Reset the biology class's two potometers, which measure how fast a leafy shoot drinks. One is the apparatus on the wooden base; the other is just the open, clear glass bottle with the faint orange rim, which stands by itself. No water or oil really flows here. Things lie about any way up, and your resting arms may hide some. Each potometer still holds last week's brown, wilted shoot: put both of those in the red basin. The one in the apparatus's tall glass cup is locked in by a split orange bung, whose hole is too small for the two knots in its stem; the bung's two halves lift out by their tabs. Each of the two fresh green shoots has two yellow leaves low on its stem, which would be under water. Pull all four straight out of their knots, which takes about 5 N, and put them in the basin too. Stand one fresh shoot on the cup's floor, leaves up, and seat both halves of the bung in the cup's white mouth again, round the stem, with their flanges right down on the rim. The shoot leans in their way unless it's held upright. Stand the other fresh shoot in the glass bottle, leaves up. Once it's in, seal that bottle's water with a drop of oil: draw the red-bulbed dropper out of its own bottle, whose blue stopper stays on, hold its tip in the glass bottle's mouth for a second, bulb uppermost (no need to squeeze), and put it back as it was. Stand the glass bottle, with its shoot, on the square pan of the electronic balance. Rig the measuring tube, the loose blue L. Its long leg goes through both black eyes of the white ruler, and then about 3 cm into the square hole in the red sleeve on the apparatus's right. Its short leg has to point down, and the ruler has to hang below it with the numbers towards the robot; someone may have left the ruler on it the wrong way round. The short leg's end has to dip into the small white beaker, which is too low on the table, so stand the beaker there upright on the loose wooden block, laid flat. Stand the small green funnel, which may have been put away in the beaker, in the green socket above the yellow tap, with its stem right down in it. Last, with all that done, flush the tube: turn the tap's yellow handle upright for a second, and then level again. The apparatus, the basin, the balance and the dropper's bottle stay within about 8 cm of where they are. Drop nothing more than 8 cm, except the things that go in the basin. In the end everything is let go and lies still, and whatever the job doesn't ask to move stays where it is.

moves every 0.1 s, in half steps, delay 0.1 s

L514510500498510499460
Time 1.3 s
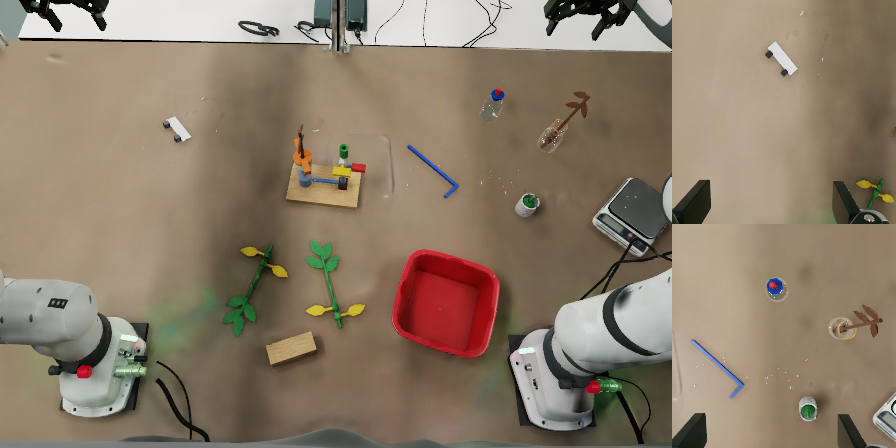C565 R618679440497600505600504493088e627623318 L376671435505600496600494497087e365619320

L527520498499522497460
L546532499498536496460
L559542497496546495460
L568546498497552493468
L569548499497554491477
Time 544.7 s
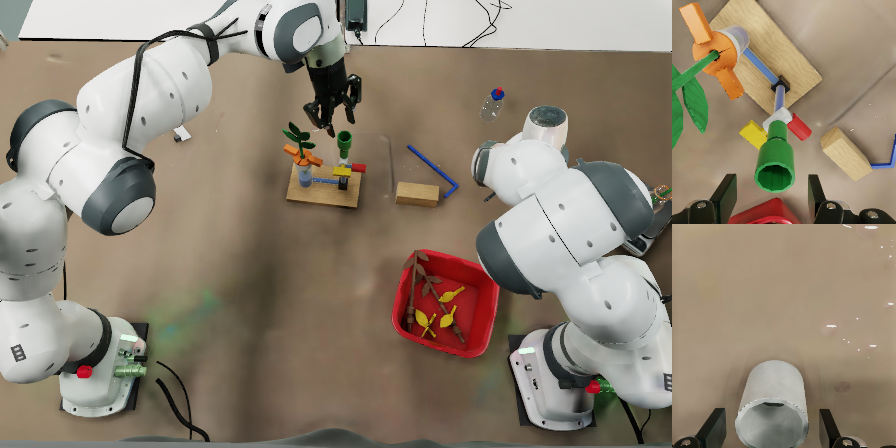C565 R630780398526596496515500599062e574643316 L504722414520595477576500565055e411644340

R500500500500500500460
R500500500500500500460
R500502500500502500460
R500502500500502500460
hold
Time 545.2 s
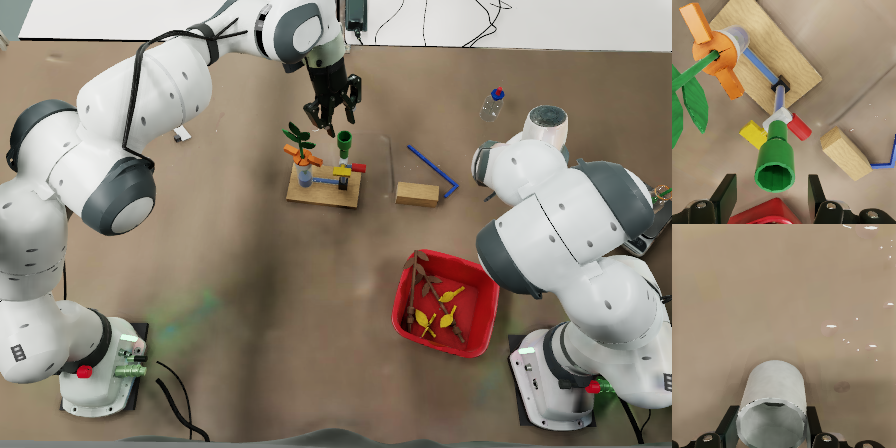C565 R630780398526597496515500599048e574643316 L504722414520595477576500565055e411644340

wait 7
R501484498 L490472501504508500500
R501466498 L477442502509516501500
R489438502500498500490 L453408503512526500500
R476416504 L429382504515534503500
R452426507498492499490 L413390506514532504500
R435446508497490498490 L409408505513528506500
R428464508498490496490 L407432504511526505500
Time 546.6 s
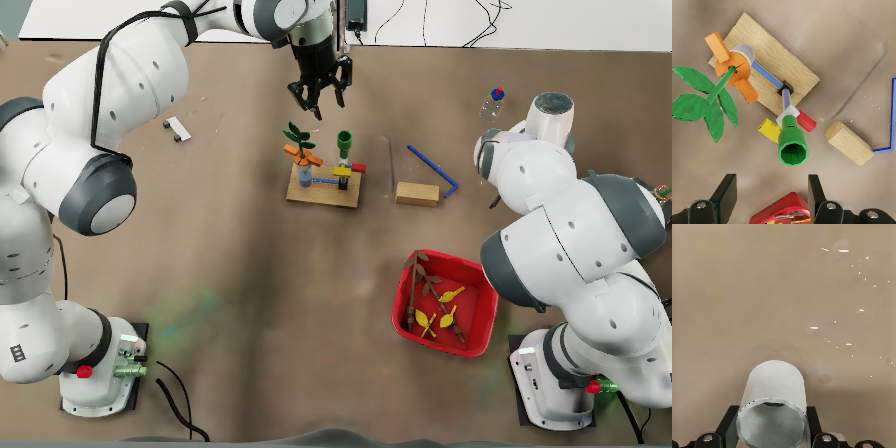C565 R627771400524597497514499599048e574641310 L497708415519596481583495556055e407639337

R453476503497494493490 L432464499507520504500
R448476500497494493490 L428474497504518505500
R441476495497492493490e497498465 L422476495504518505500
R425474495498490492490e498498458 L410470499506518506500
R439478494498492492490 L425472499505514503500
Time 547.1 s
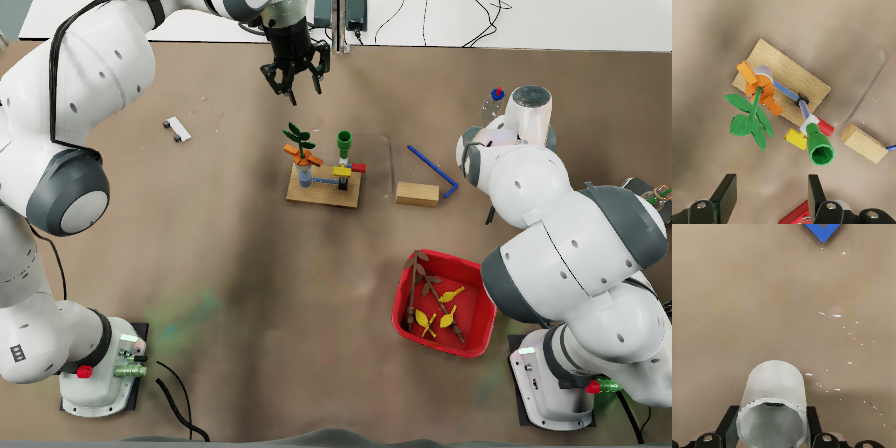C565 R614768402522597498507500600048e574641305 L485698416516597483588494547055e400633334

R433478493499492494490 L421468497505516503500
R430478491499490494490 L415468495505516503500
R420476491499490494490 L407466497507518504500
R437480491497492493490 L424472496504514505500
R435480494497492493490 L419472496505516503500
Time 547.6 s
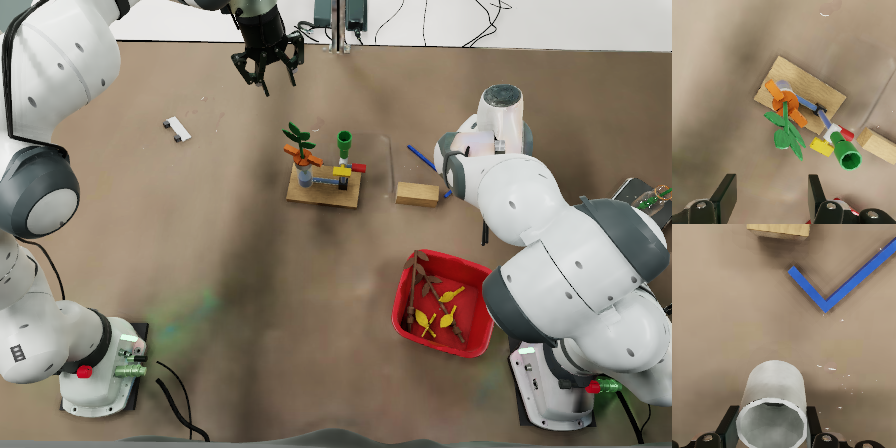C565 R597766403522597501499499600048e573641300 L470691418514598485591493540055e392627330

R433478497498490492490 L416472498505516503500
R423476501500490493490 L407470500507518504500
R441478500501492491490 L422474500504516505500
R438478500501492491490 L420472499504516505500
R435478501499490490490 L417472499505516503500
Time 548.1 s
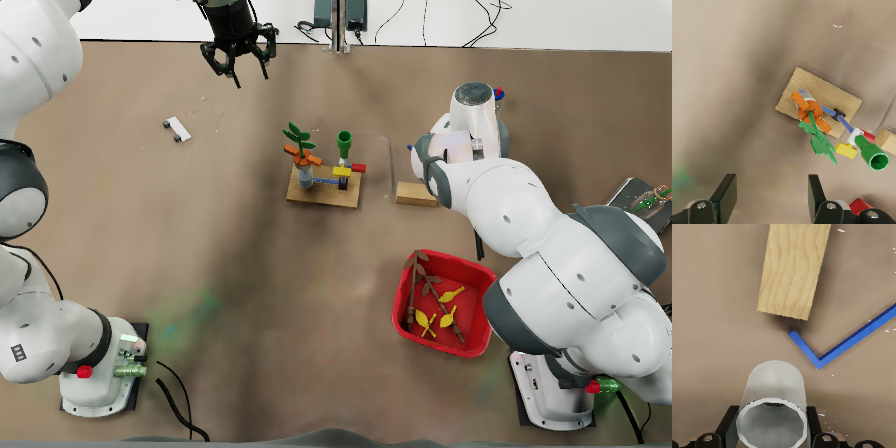C565 R582764403521598502491500600048e572641297 L457687418513598487594493534055e385624326

R426476505499490490490 L408470503507518504500
R445478505500492488490 L423474501505514503500
R448484507501494487490 L417472499505514503500
R450490508501492487490e484516499 L413472499506516506500
R444494509501492487490e482518503 L402470501506518506500
